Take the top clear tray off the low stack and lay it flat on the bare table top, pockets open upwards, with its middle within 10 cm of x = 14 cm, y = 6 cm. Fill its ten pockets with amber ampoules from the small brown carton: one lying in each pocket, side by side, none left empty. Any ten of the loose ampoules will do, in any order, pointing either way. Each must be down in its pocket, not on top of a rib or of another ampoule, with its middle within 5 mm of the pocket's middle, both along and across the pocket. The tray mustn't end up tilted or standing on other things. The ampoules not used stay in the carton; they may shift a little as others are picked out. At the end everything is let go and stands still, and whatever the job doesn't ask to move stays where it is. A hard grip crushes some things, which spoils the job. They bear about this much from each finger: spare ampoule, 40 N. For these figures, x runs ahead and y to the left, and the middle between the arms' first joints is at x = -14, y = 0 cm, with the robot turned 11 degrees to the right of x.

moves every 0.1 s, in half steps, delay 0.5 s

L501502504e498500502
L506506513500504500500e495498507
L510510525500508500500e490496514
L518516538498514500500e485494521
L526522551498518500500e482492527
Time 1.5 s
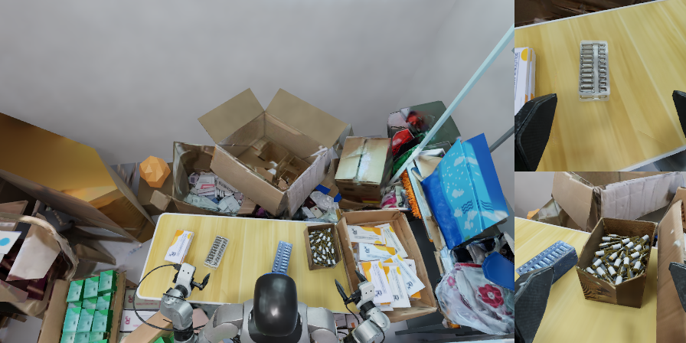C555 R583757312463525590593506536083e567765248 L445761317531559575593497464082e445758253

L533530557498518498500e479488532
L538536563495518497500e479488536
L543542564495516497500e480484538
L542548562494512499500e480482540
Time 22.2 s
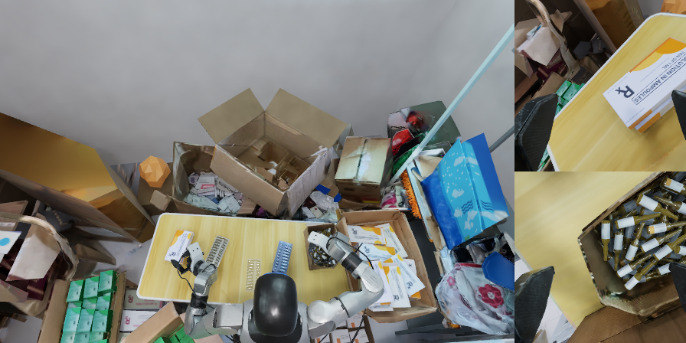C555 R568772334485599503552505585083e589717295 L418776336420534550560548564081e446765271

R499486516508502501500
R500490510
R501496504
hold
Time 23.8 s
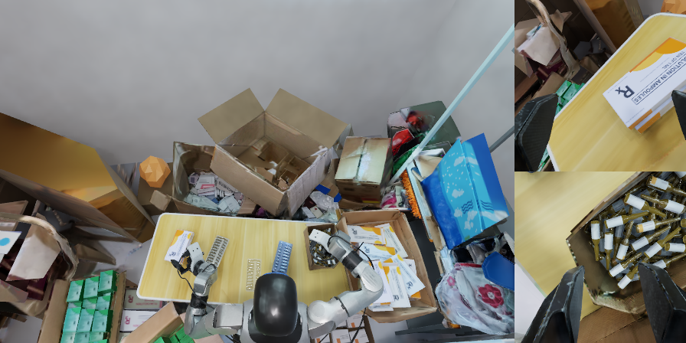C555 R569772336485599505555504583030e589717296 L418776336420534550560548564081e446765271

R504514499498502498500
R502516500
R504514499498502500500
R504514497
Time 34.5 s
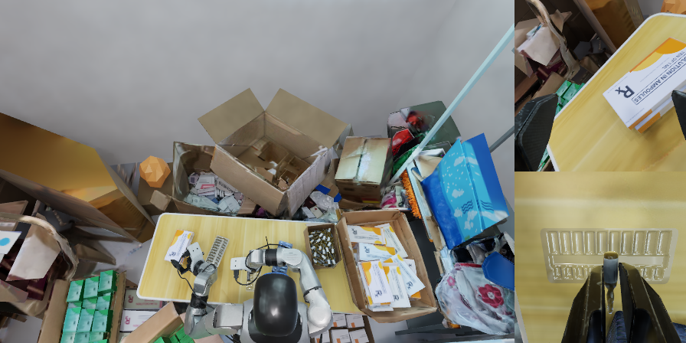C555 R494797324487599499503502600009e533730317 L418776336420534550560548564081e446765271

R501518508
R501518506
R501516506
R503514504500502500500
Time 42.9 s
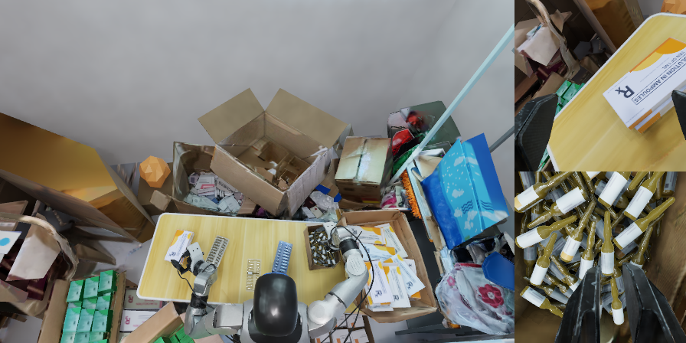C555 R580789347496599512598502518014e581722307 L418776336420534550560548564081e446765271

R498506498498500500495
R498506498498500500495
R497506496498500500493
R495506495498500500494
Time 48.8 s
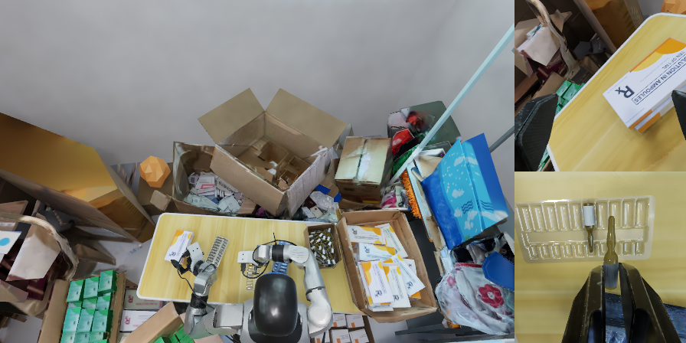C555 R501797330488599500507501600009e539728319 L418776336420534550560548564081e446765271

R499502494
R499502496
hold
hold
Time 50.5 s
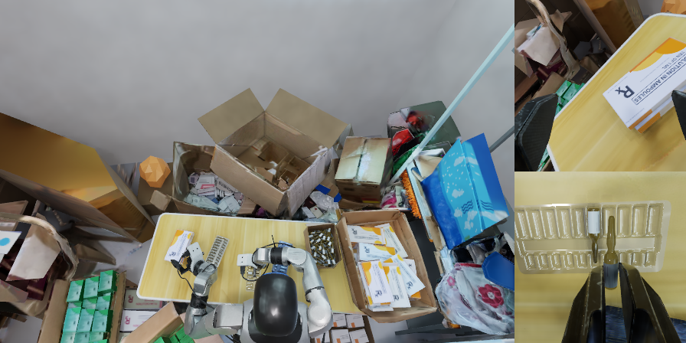C555 R500802329488599499506502600009e538732318 L418776336420534550560548564081e446765271

R500512500
R500512500
R500510500
R500512500
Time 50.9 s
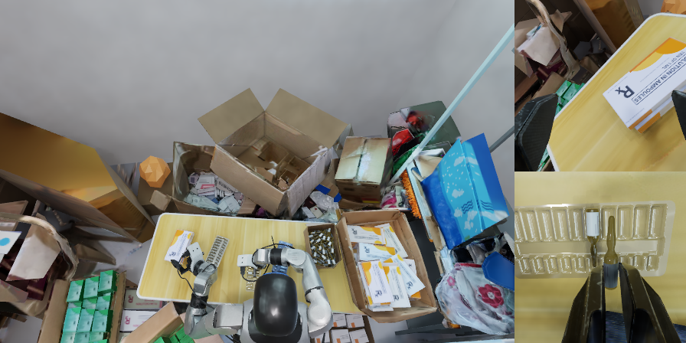C555 R500804329488599499506502600009e537734318 L418776336420534550560548564081e446765271

R502512500
R502512500
R500510500
R500508500
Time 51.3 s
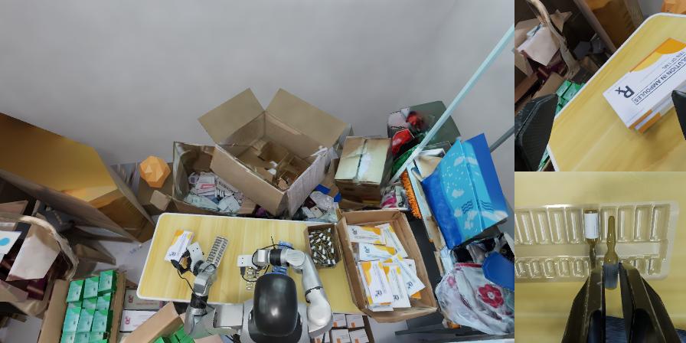C555 R500806329487599499506501600009e537735318 L418776336420534550560548564081e446765271

R500506500
R502504500500498500514
R500502500500498500505
hold
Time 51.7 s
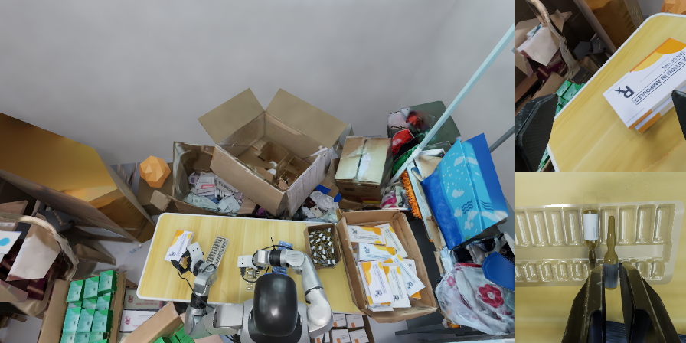C555 R500807329487599499506502600009e537736317 L418776336420534550560548564081e446765271

hold
hold
hold
hold
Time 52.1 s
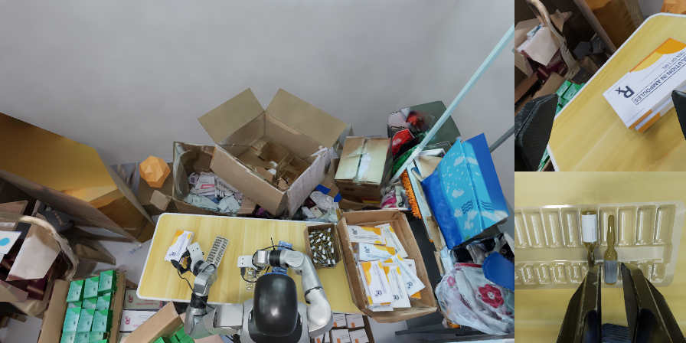C555 R500808329487599499506501600015e537736317 L418776336420534550560548564081e446765271

hold
hold
hold
hold
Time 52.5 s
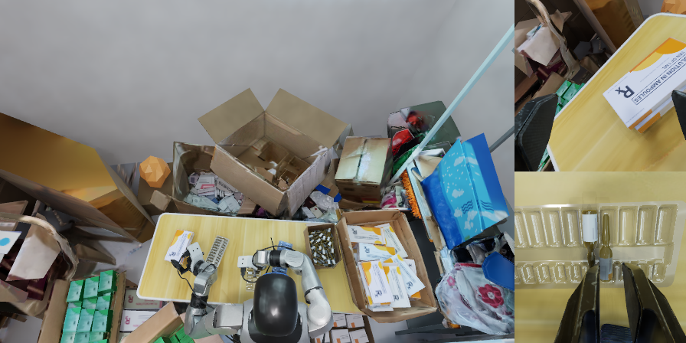C555 R500808329487599499506501600014e537736317 L418776336420534550560548564081e446765271

R504496501e502496502
R515482508498502498500e513484508
R528460514496504501500e530468513
R541438514492504501500e545452517
R546418507488504504500e557438515
R546406497487504506500e562428508
R549398488487502506500e567424500
R545398477487500508500e565426492
R542404469489498508500e562432482
R535418464491498507500e553442479
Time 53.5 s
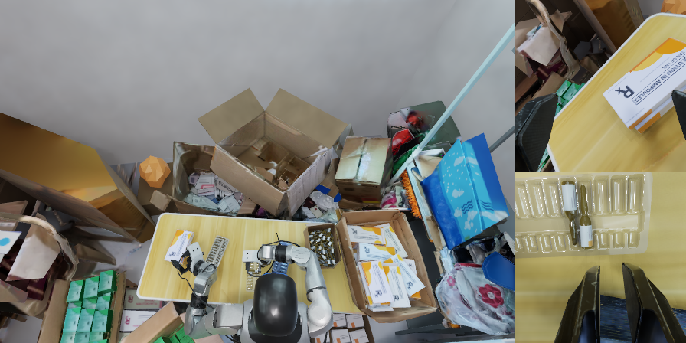C555 R507801334488599499508502600014e543730319 L418776336420534550560548564081e446765271

R525436468493498505500e539456480
R514458475494498503500e524474486
R504478485e511488492
R499490494
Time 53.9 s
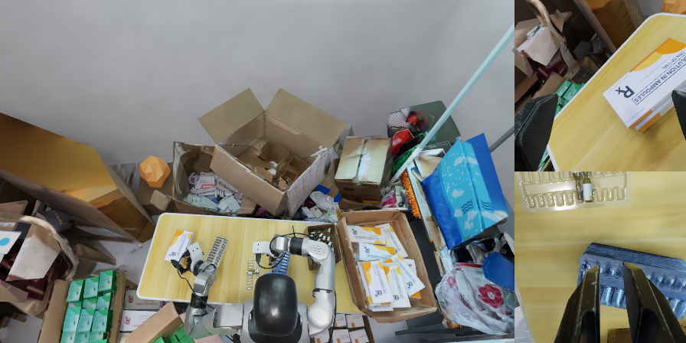C555 R517783334485599495510507599014e554717319 L418776336420534550560548564081e446765271

R498492498
R496494501
R496494501
R498494500
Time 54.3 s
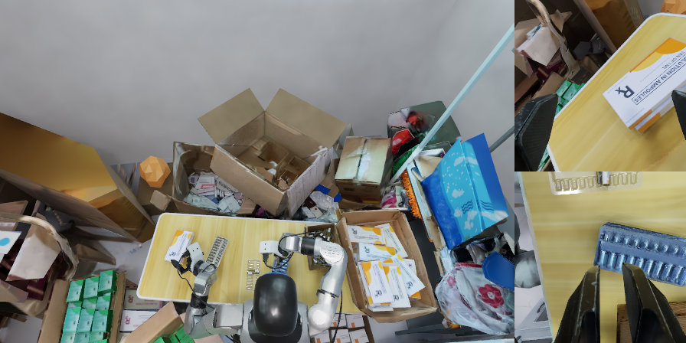C555 R522773330483598491509510599014e562709316 L418776336420534550560548564081e446765271

R498494500
R498496502
hold
hold
hold
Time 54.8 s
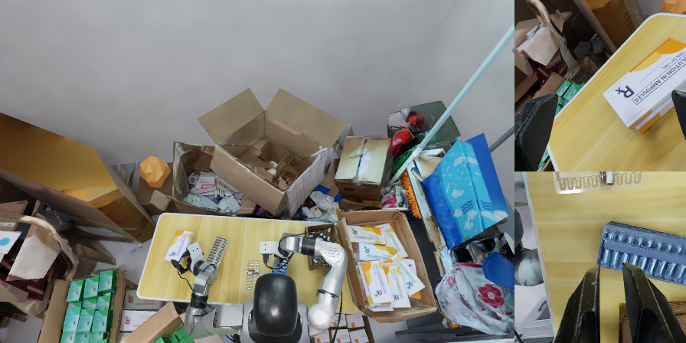C555 R522772329483598491509511599014e562709316 L418776336420534550560548564081e446765271

R509502507502506500500e508502497
R536504523502518502500e527504492
R574508543504536501500e551506480
R616518553504552499500e570510469
R650524549505562495500e578510455
R673526533505566491500e578510445
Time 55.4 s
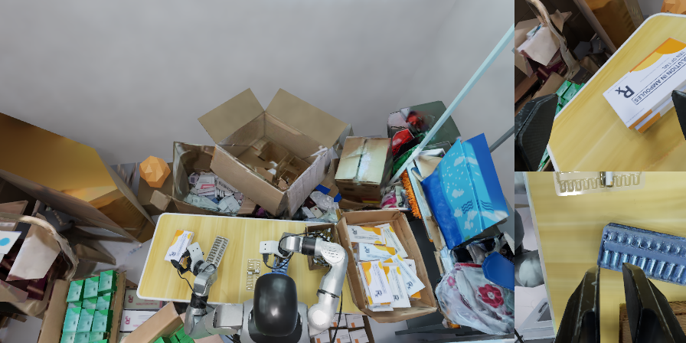C555 R522772329483598491509511599014e563709316 L418776336420534550560548564081e446765271

R680526512504564489500e571508438
R667526492502556488500e557508438
R639522480500544488500e542506449
R590518480498528490500e525504466
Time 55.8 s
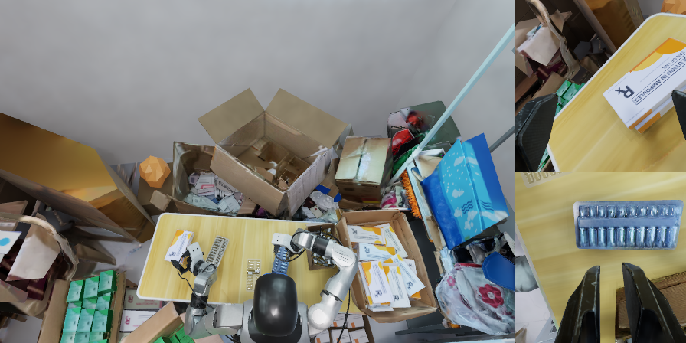C555 R536773337480598498534509594014e572710311 L418776336420534550560548564081e446765271

R545510489499512494500e510502484
R515508494
R510508496
R508506497
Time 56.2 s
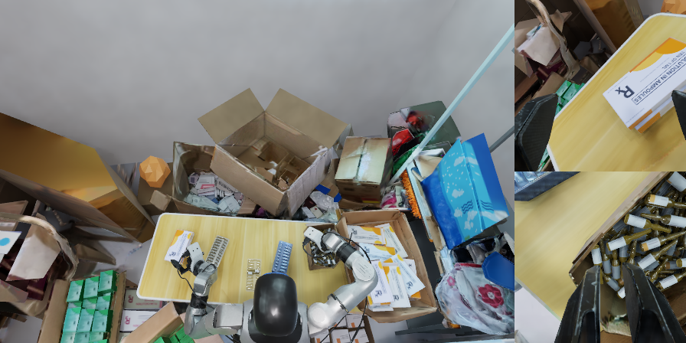C555 R567776339487599508568503573014e584711301 L418776336420534550560548564081e446765271

R508506497
R506506497
R504504497
R504504497
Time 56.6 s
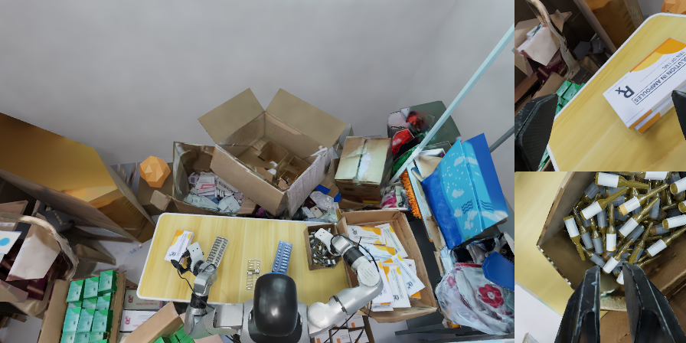C555 R575777337490599509574502567014e587711297 L418776336420534550560548564081e446765271

hold
hold
hold
hold
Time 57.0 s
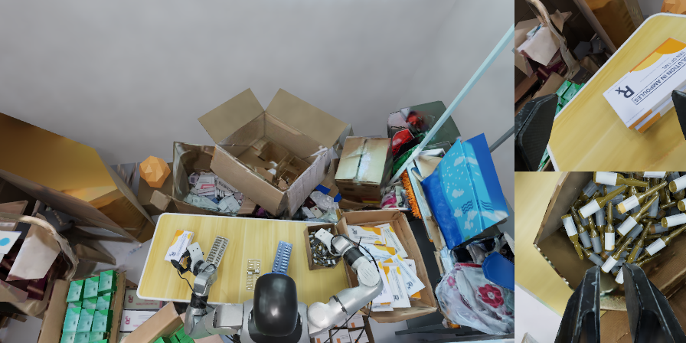C555 R575777337491599509574501567014e587711297 L418776336420534550560548564081e446765271

R498512500
R498524500
R496530503
R495530505
R493532505
R495532505
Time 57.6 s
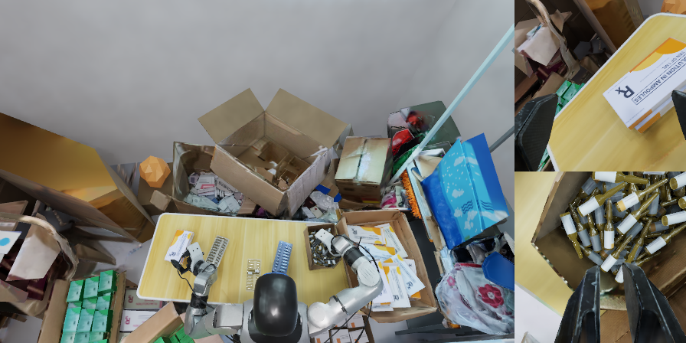C555 R575778337491599508574501567014e587711297 L418776336420534550560548564081e446765271

R494524503
R496522503
R494526503
R494526503
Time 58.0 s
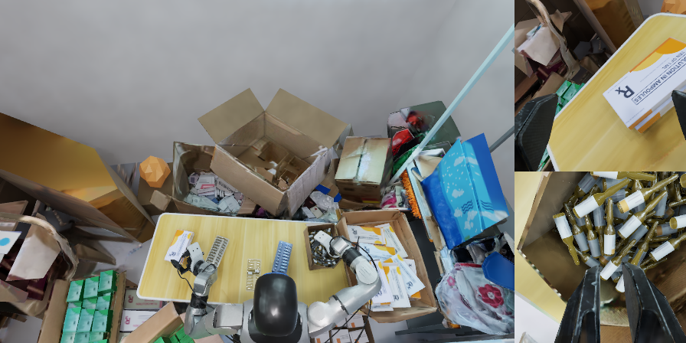C555 R576784337492599508574501567014e587714299 L418776336420534550560548564081e446765271

R496520503
R498516502
R498512500
R498510500
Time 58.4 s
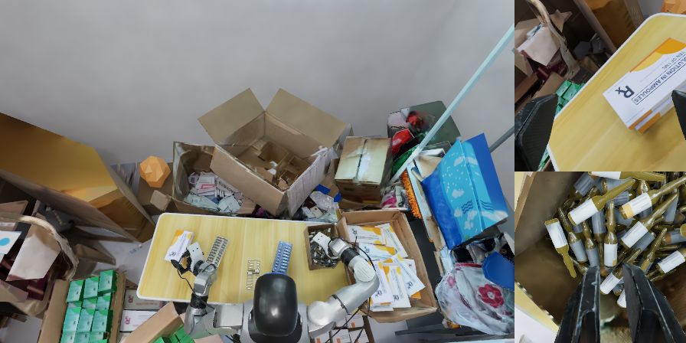C555 R575788337492599508574501567014e586716300 L418776336420534550560548564081e446765271

R498506498500502502495
R498504498498502500495
R497504494498502500493
R497504492496502501494
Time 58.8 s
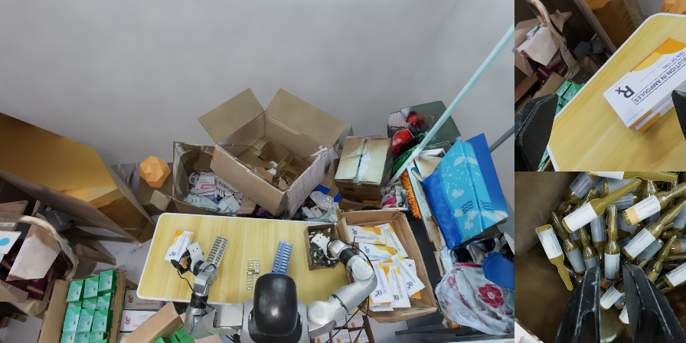C555 R575792337491599508574501567014e586718301 L418776336420534550560548564081e446765271

R497504492496500501495
R497504492496500501495
R497504494498500500495
R499492494498500500504
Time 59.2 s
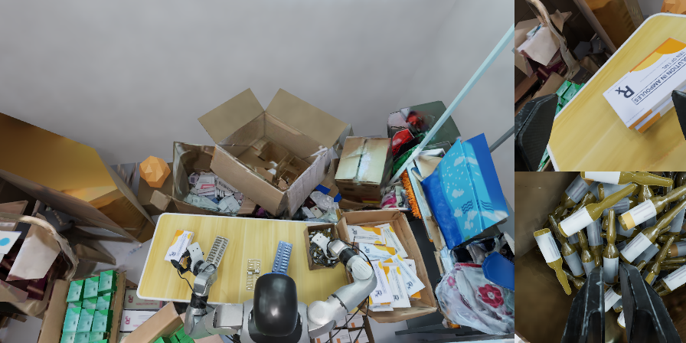C555 R575792338491599510574500567009e586719301 L418776336420534550560548564081e446765271

R497480494
R499474496
R499466506
R495464509
R493460509
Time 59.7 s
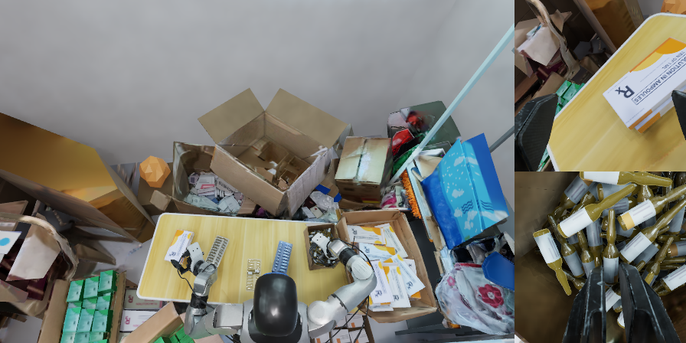C555 R575792338492599510575500567009e586719301 L418776336420534550560548564081e446765271

R491460509
R493460509
R493460509
R493460509
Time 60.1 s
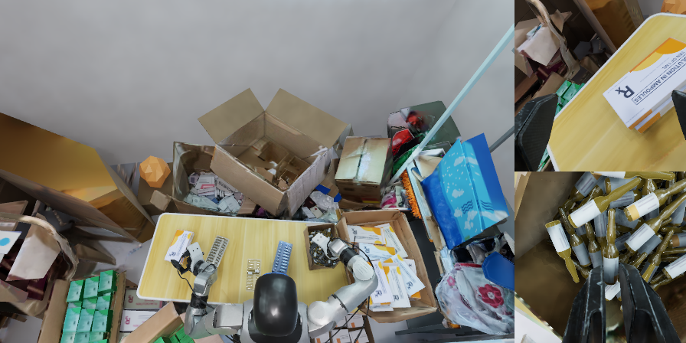C555 R575789337492599507574501567009e586717301 L418776336420534550560548564081e446765271

R488462512
R486462512
R482464515
R480464515
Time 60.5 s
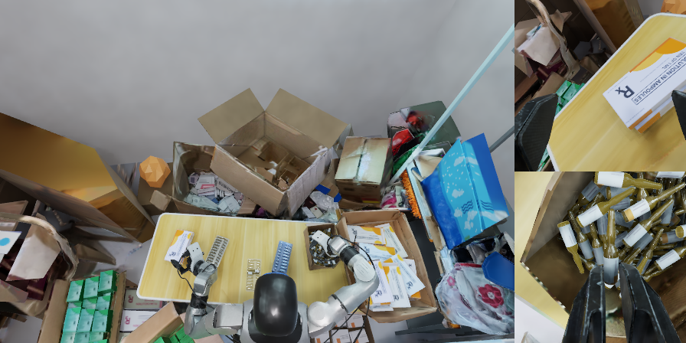C555 R574783337492599507574501567009e585714300 L418776336420534550560548564081e446765271

R480464515
R482462515
R482464515
R488474514
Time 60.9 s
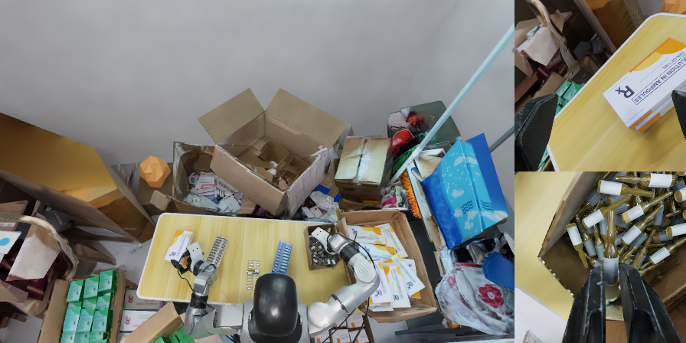C555 R572778338492599507575501567009e585711300 L418776336420534550560548564081e446765271

R494484511
R495488509
R495488509
R495488509
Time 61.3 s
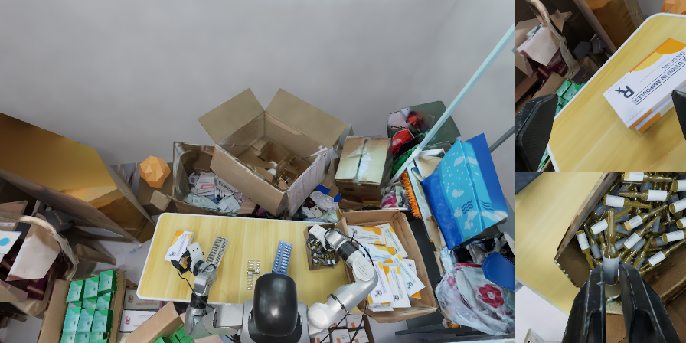C555 R569773340492599507574501567009e583709301 L418776336420534550560548564081e446765271

R495490509
R497492507
R499496504
R501496504
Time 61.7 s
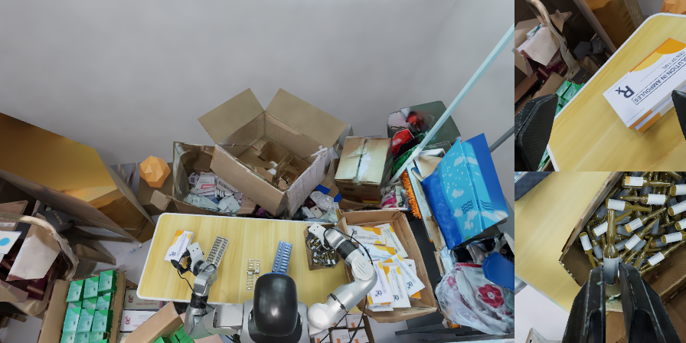C555 R568772340492599506575502566009e582709302 L418776336420534550560548564081e446765271

R500498502
hold
hold
hold
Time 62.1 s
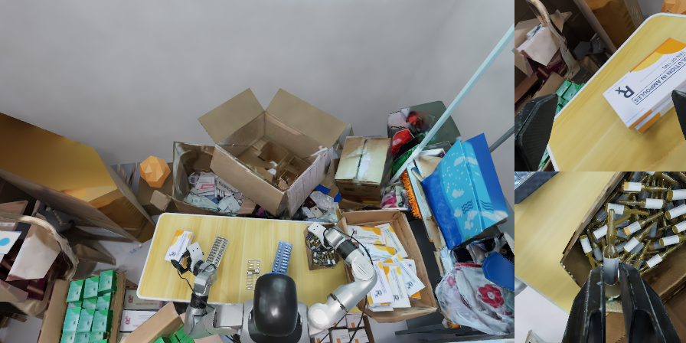C555 R568771341491599508575501567009e582708302 L418776336420534550560548564081e446765271

R498502502500498498500e498500502
R487506508500494498500e492504511
R472514515499486496500e481506523
R457522521499480494500e471512535
R443532523501474492500e462518542
R429540523501472492500e453522546
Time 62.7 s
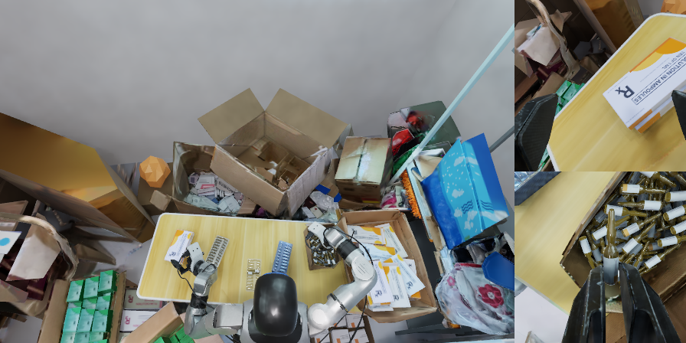C555 R568770341491599508575501567009e582708302 L418776336420534550560548564081e446765271

R412542522501466494500e443526548
R401548516501464496500e434532545
R394552507502462498500e429536540
R386552498502462500500e424538534
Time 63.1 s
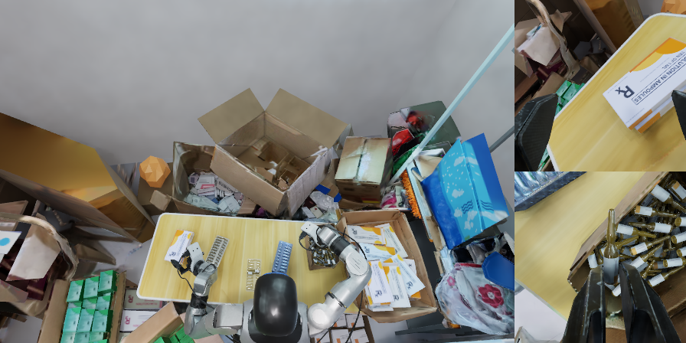C555 R561773343492600506567501574009e578710307 L418776336420534550560548564081e446765271

R383552488502462502500e421540525
R385550476500464502500e422540516
R389546467501466504500e424538508
R397540462501470506500e431536501
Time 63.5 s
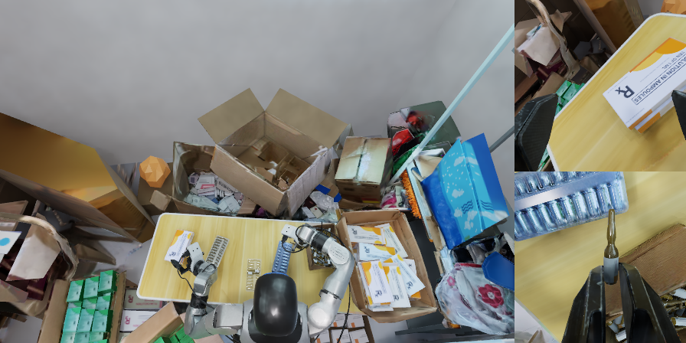C555 R543781346494600504549499587009e566715315 L418776336420534550560548564081e446765271

R411534460501474506500e441532495
R425528461501478506500e450526494
R447520470501484504500e465520493
R469514481500490502500e479512495
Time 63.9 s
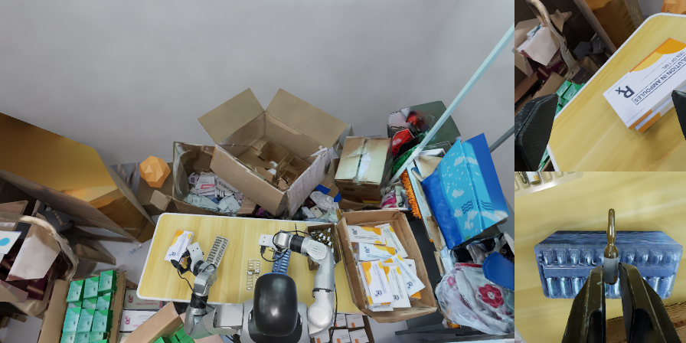C555 R521791342492600501525501597009e552722320 L418776336420534550560548564081e446765271

R487508492e491508497
R498504498
hold
R502504498
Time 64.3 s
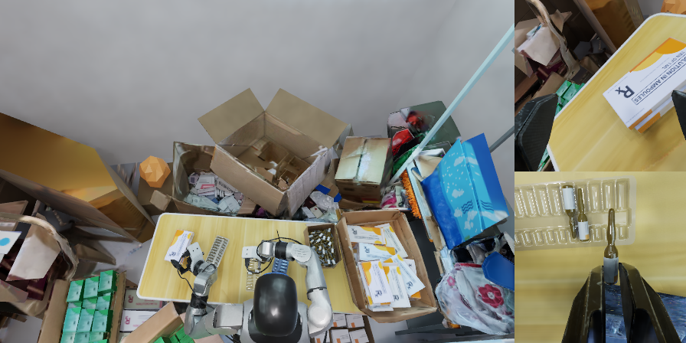C555 R504796334488599499508502600009e541727320 L418776336420534550560548564081e446765271

R502504498
R502504498
R502504498
hold
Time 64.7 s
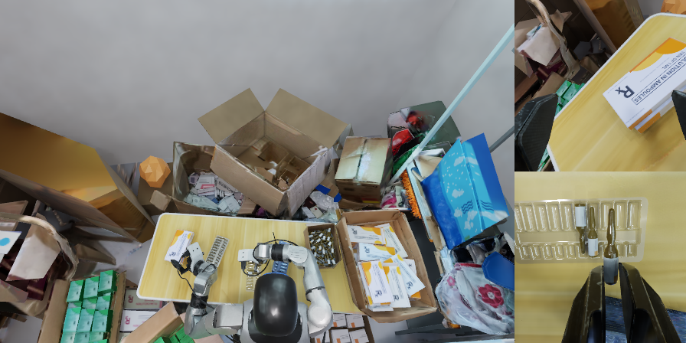C555 R501797333487599499506502600009e538728319 L418776336420534550560548564081e446765271

hold
hold
hold
R502508500
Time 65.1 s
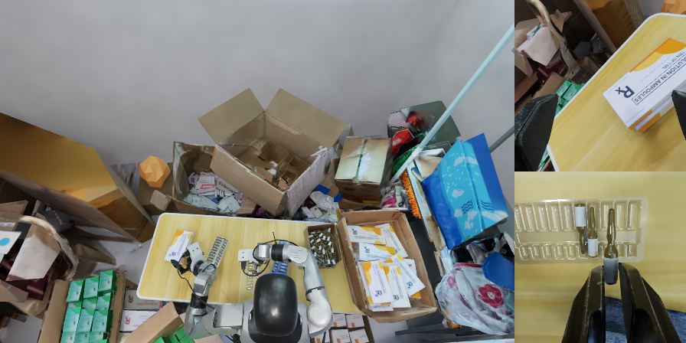C555 R501797332488599499506502600009e538728319 L418776336420534550560548564081e446765271

R502516500
R500520500
R499518504
R499516504
R499514504
R499514504
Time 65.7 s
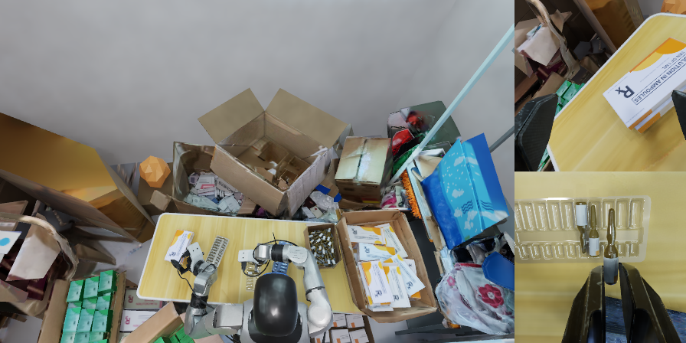C555 R501798332488599499505502600009e538729319 L418776336420534550560548564081e446765271

R501512504
R500512502
R500510502
R500510502
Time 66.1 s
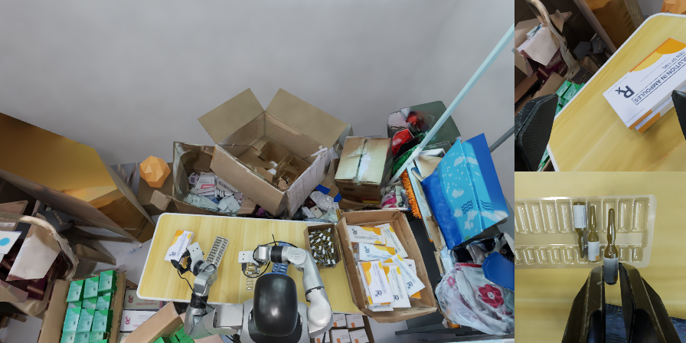C555 R501802332488599499505502600009e538731318 L418776336420534550560548564081e446765271

R498510502
R498510500
R500510502
R500508502
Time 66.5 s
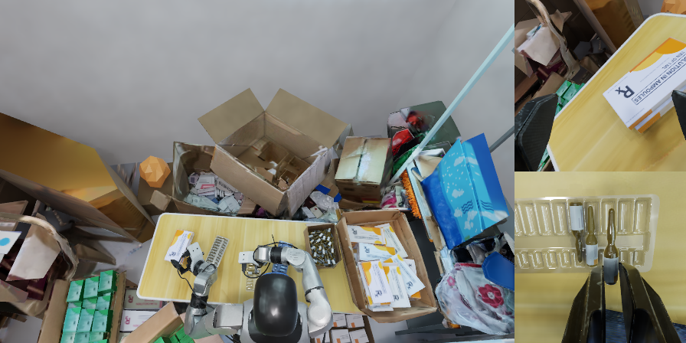C555 R501804332488599499505502600009e537733318 L418776336420534550560548564081e446765271

R500508502
R500510500
R500510500
R500508502
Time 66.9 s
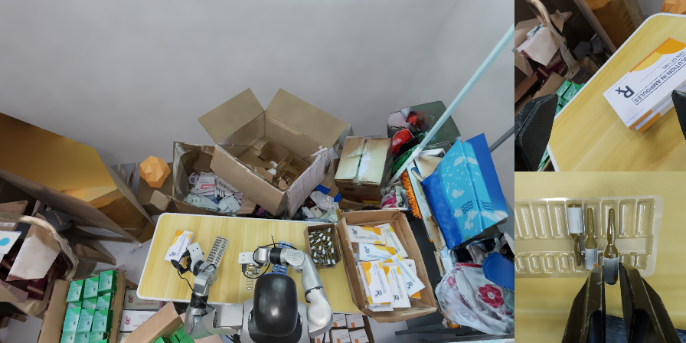C555 R501806332488599499505502600009e537734318 L418776336420534550560548564081e446765271

R500504502
R500504502
R498502500500500500514
R498502500500500500505
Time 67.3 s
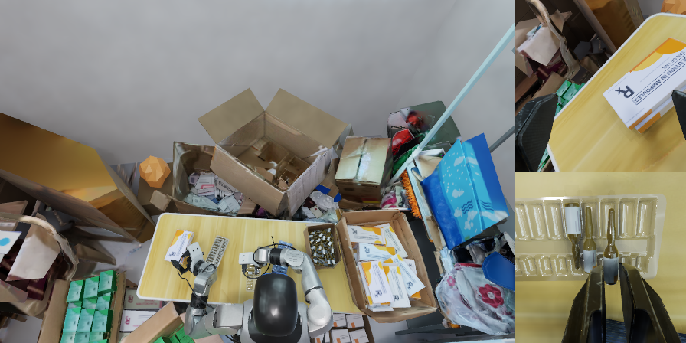C555 R501807332488599499505502600009e537735317 L418776336420534550560548564081e446765271

hold
hold
hold
hold
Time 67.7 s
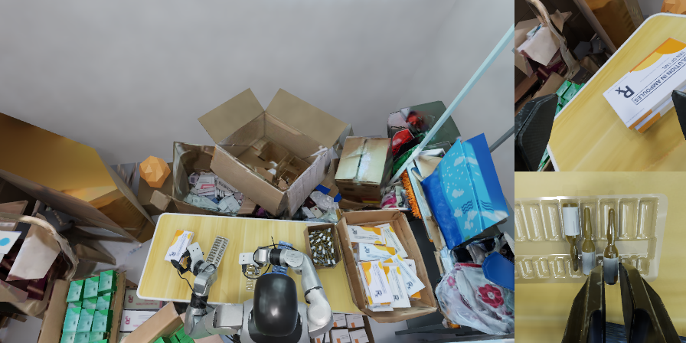C555 R501808332488599499505502600011e536736317 L418776336420534550560548564081e446765271

hold
hold
hold
hold
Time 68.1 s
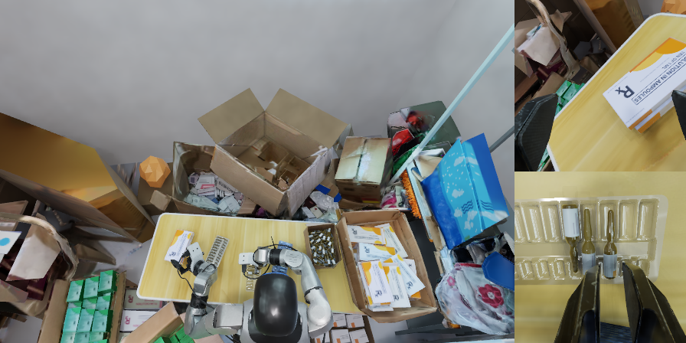C555 R501808332488599499506502600014e537736317 L418776336420534550560548564081e446765271

hold
R504496501498506502500e509500503
R511488502495522507500e525498506
R521472505492542511500e548494511
R531454505486556516500e569492511
R541434502484560517500e584488509
R547418501486554516500e591486502
R553410500490544516500e590484494
R550410498496532515500e581484487
R542420497502520510500e565486486
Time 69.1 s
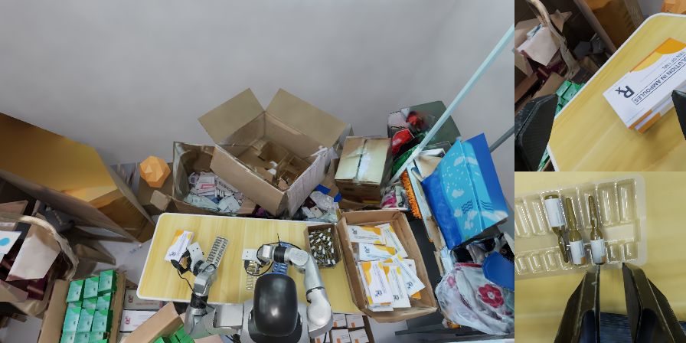C555 R505806335484599500522504597014e542735318 L418776336420534550560548564081e446765271

R523442494501508508500e539490490
R507468495501502506500e517494495
R497484496
R493490497
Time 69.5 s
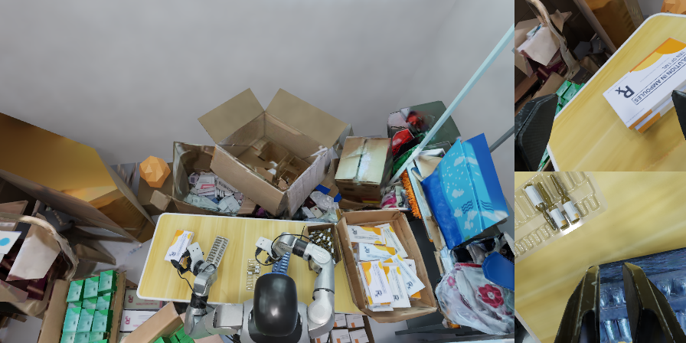C555 R517794337478597502553511584014e557733318 L418776336420534550560548564081e446765271

R495492497
R495492497
R496492499
R496494499
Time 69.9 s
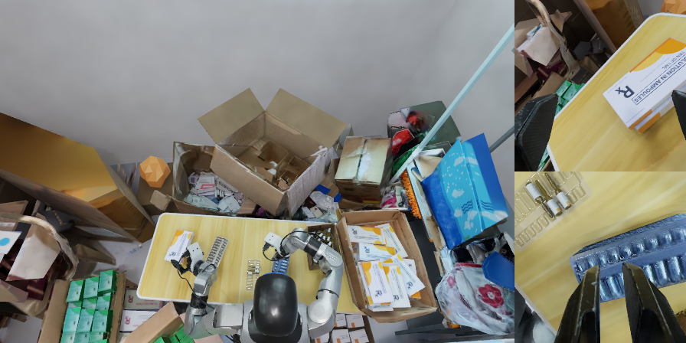C555 R523786337476597505559511580014e565732317 L418776336420534550560548564081e446765271

R498496498
hold
R501496508502502502500e500500500
R507490529509512503500e502502500
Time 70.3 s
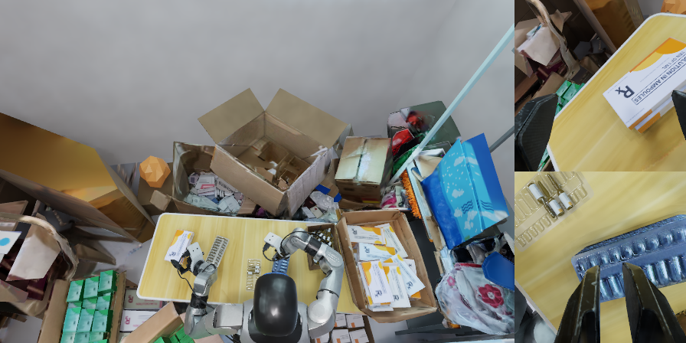C555 R522785337475597505559511580014e565732317 L418776336420534550560548564081e446765271

R515482558515528504500e506504497
R530474584521544505500e507508495
R551466601525560504500e511510494
R574462608525570504500e515512492
